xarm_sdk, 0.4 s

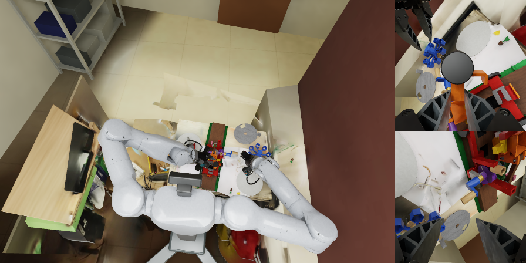R 354 -282 172, 55 26 -80, 40 75 52, 42. L 316 -110 176, 22 -72 -66, -70 35 -62, 16. Camera -155 -47 1355, 48 3 -88, 10 -99 2
right.set_servo_cartesian([353.9, -282.4, 172.0, 146.9, 18.0, 140.6])
right.set_gripper_position(432)
left.set_servo_cartesian([316.3, -110.5, 175.6, -136.8, -25.5, -138.5])
left.set_gripper_position(162)

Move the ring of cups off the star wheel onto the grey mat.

right.set_servo_cartesian([369.2, -301.0, 164.7, 153.3, 17.7, 141.0])
right.set_gripper_position(438)
left.set_servo_cartesian([307.2, -108.7, 167.1, -130.7, -23.5, -144.6])
left.set_gripper_position(0)
